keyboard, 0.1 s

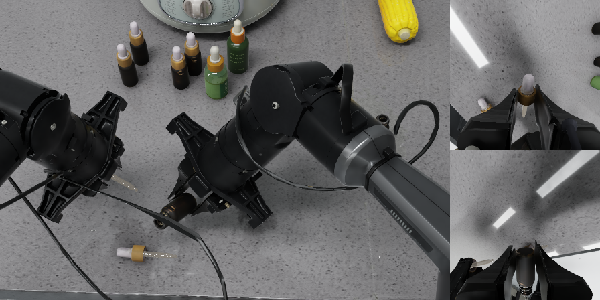R -55 623 307, -49 87 -4, 65 34 -68, 21. L -154 601 332, 10 96 26, 47 -28 84, 19. Camera 690, -2 86 51, 100 2 0

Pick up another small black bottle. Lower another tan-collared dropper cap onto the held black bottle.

R> a4 r3 k3 e2 j2 x10 L> r4 s5 i1 e3 j2 x13
